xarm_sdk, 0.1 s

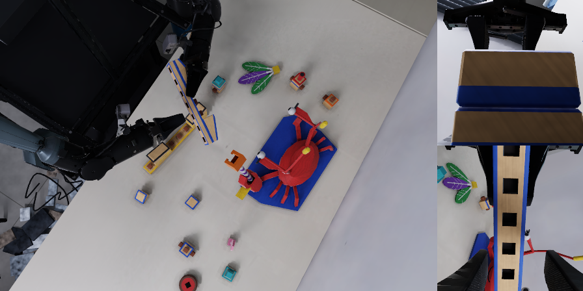R 245 -67 226, 41 89 -21, 35 6 93, 46. L 228 12 220, 36 -93 -8, -37 -6 -93, 31. Camera 453 -195 964, -12 18 -98, 84 55 0
right.set_servo_cartesian([244.6, -67.4, 226.3, 102.8, -16.7, 151.3])
right.set_gripper_position(391)
left.set_servo_cartesian([227.5, 11.9, 220.0, -95.0, -21.4, -156.7])
left.set_gripper_position(264)

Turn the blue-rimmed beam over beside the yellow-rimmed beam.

right.set_servo_cartesian([238.2, -76.8, 223.2, 103.8, -16.9, 150.8])
right.set_gripper_position(395)
left.set_servo_cartesian([226.6, 12.1, 221.4, -94.5, -21.4, -156.9])
left.set_gripper_position(0)
